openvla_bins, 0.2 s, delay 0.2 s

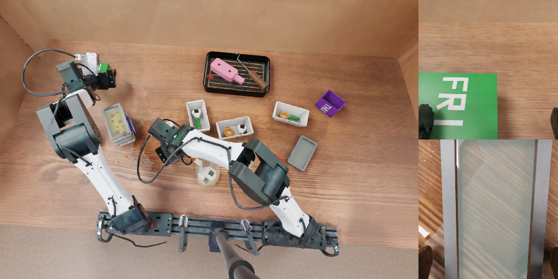R -123 36 885, -19 12 98, 82 -53 22, 89. L -421 -268 945, 6 -62 78, 100 6 -3, 94. Camera 858, 1 -37 -93

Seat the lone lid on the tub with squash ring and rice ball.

128 128 128 128 128 128 242 125 132 129 125 129 128 255
